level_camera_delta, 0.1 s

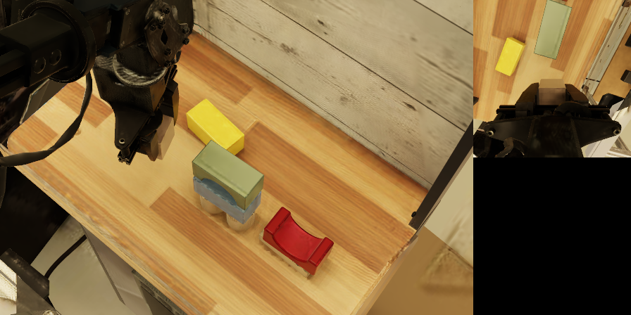R -73 500 289, -2 100 -2, -34 -3 -94, 29. Camera 615, 0 89 46, 100 0 0

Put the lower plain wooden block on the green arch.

R526492489500513500489
